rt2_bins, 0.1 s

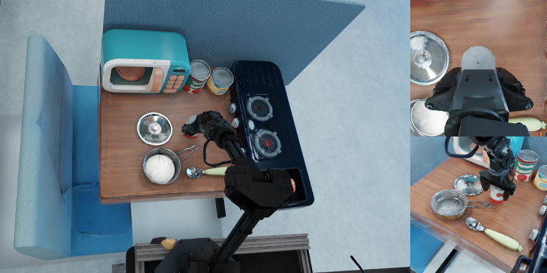R 352 -14 53, 31 1 -95, 4 -100 0, 51. Camera -16 248 893, 37 -30 -88, -7 -95 30

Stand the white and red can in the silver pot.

0 131 127 128 126 130 129 22
